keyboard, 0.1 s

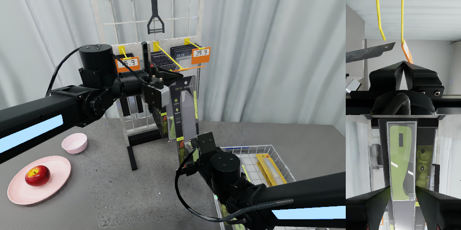R 59 432 388, -34 22 91, -94 1 -35, 41. L 12 193 417, 93 2 36, 1 -100 2, 0. Camera 709, -1 60 80, 100 1 0

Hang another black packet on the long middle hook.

R> a1 f1 w4 x41
